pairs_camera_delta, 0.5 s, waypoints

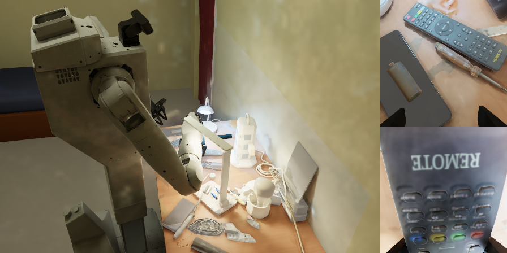R 61 138 1785, 21 80 56, -6 -56 83, 53. L -154 -33 1875, 64 74 19, -39 53 -76, 57. Camera 1141, 0 -83 -56

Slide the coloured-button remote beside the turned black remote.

R: position x=-2 y=-8 z=-7 rotation rx=+0.2 ry=-2.9 rz=-2.1 grip=-15 | L: grip=+1
